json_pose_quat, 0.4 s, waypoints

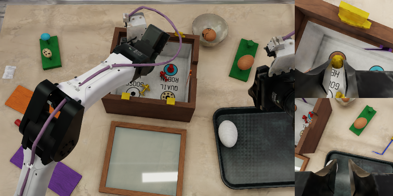R 304 -272 201, 74 19 -65, 25 -97 0, 25. L 479 32 59, 70 15 -70, 21 -98 1, 22. Camera 0 2 855, 40 0 -92, -1 -100 0
{"right": {"position": [0.304, -0.272, 0.201], "rotation": [0.054, -0.900, -0.113, -0.417], "gripper": 0.025}, "left": {"position": [0.479, 0.032, 0.059], "rotation": [0.038, -0.916, -0.101, -0.387], "gripper": 0.022}}

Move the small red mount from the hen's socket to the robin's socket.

{"right": {"position": [0.305, -0.272, 0.201], "rotation": [0.053, -0.900, -0.113, -0.418], "gripper": 0.026}, "left": {"position": [0.478, 0.034, 0.045], "rotation": [0.043, -0.919, -0.098, -0.380], "gripper": 0.011}}
